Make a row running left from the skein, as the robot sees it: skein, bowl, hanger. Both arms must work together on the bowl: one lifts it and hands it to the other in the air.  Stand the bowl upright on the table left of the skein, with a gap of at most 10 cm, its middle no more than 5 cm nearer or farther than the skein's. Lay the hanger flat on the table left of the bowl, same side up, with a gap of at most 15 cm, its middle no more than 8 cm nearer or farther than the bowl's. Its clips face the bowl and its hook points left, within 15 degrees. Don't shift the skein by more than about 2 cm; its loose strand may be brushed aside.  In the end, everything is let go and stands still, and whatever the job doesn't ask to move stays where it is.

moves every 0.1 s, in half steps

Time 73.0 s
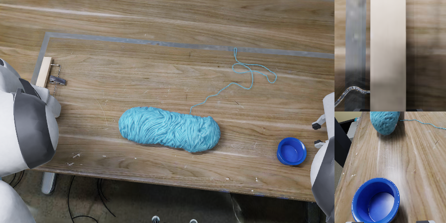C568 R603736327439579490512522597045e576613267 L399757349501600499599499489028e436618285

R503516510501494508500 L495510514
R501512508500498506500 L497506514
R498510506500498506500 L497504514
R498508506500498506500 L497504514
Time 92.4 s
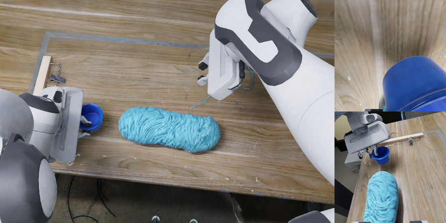C568 R521694352437577489510522597034e561602250 L447740331562578510509480598010e442603264

L485550521
L489544521
L489538519
L491532519
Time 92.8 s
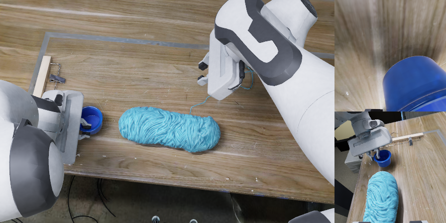C568 R521694352437577489510522597034e561602250 L446746332562578510509480598010e443606270

L493528519
L495526518
L497524516
L497524516
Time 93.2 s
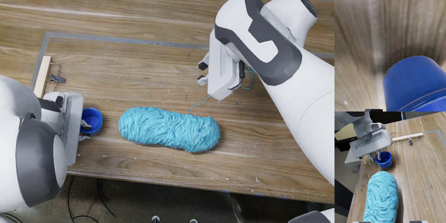C568 R521694352437577489510522597034e561602250 L446749332562578510509480598010e443608273

L497524516
L497518516
L497512516
L497508516
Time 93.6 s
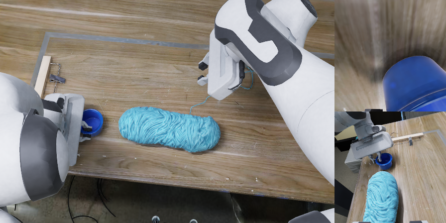C568 R521694352437577489510522597034e561602250 L445751332562578510509480598010e443610275

L497504516
L499504514
L499504508
L500502504
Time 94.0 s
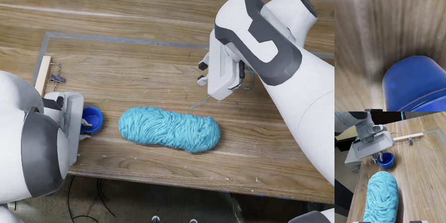C568 R521694352437577489510522597034e561602250 L445751334563577512509478597010e443610276

hold
hold
L500498500498500500525
L500498500498500500525
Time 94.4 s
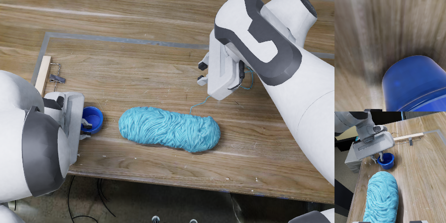C568 R521694352437577489510522597034e561602250 L445752334563577512509478597021e443611277

L500498498498500500523
hold
hold
hold
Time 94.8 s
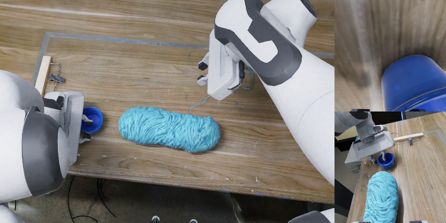C568 R521694352437577489510522597034e561602250 L445751334563577512509477597032e443611277

hold
hold
hold
L500498498
L488482497
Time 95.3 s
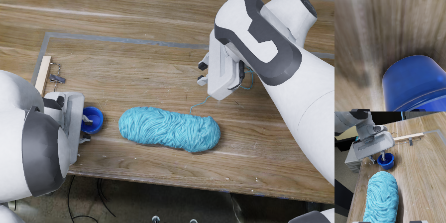C568 R521694352437577489510522597034e561602250 L445752334563577511509478597032e443610276

L474466494
L457442493
L443422492
L433404487
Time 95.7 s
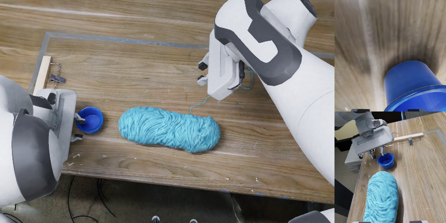C568 R521694352437577489510522597034e561602250 L439746334562578509510480597032e441608273

L429392481
L426382475
L424378473
L450408477
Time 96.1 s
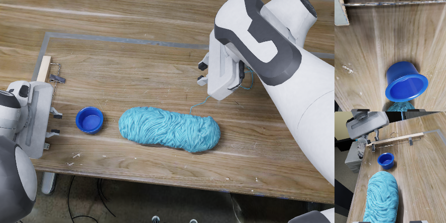C568 R521694352437577489510522597034e561602250 L426732332562578510510480597032e436602262

L477440482
L501472486
L511490487
L511496491
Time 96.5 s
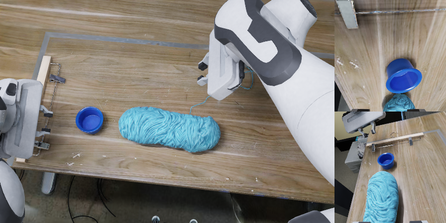C568 R521694352437577489510522597034e561602250 L424727331563577511509479597032e435600256

L510496493
L508494495
L506492498
L504494500
